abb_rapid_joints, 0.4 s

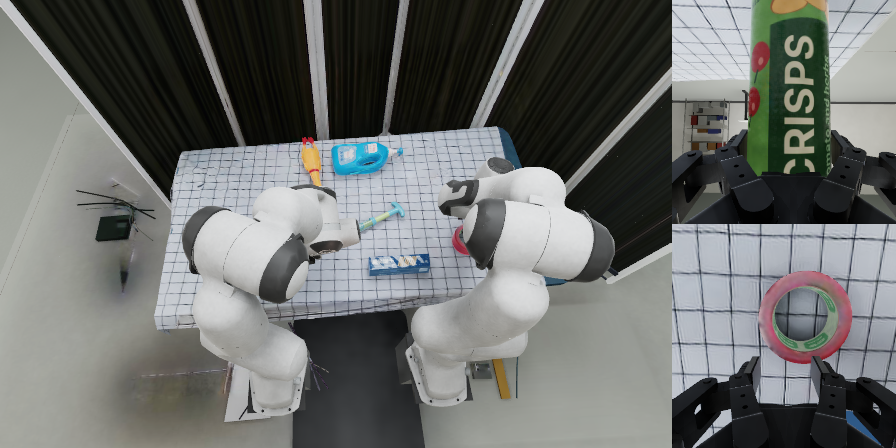R joints -8 1 -13 -151 1 152 24, 402 -402 106, 0 0 -100, -100 0 0, 46. L joints -24 4 -8 -153 54 97 -26, 312 287 170, 0 94 -34, -100 0 0, 68. Camera -143 45 1187, 47 0 -88, -5 -100 -2
T_ROB_R: MoveAbsJ [-8.3,1.3,-12.6,-150.7,0.6,152.0,23.7], vmax, fine, tool0;
T_ROB_R: g_MoveTo 46.0;
T_ROB_L: MoveAbsJ [-23.5,4.4,-7.8,-152.8,54.3,96.6,-25.9], vmax, fine, tool0;
T_ROB_L: g_MoveTo 67.5;

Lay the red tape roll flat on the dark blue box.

T_ROB_R: MoveAbsJ [-9.5,4.0,-13.4,-147.3,2.3,151.1,20.2], vmax, fine, tool0;
T_ROB_R: g_MoveTo 46.2;
T_ROB_L: g_MoveTo 27.4;
